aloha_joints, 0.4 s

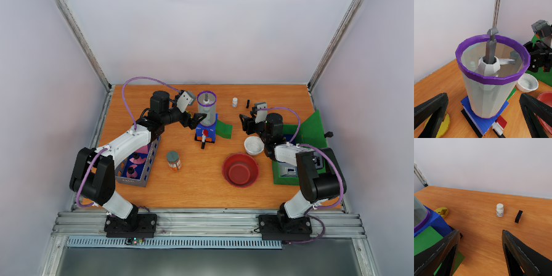R joints 12 92 38 37 -15 5, 429 -171 162, 85 45 -29, 42 -90 -16, 51. L joints -24 91 62 5 27 10, 403 44 242, 56 -75 -36, -80 -60 3, 91. Camera -160 -12 966, 51 2 -86, 1 -100 -1
[-0.416, 1.585, 1.089, 0.086, 0.480, 0.175, 0.99, 0.207, 1.606, 0.659, 0.652, -0.262, 0.084, 0.55]

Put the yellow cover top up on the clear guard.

[-0.189, 1.482, 1.122, -0.170, 0.407, 0.182, 1.00, 0.312, 2.030, 1.056, 0.526, 0.384, 0.222, 0.54]
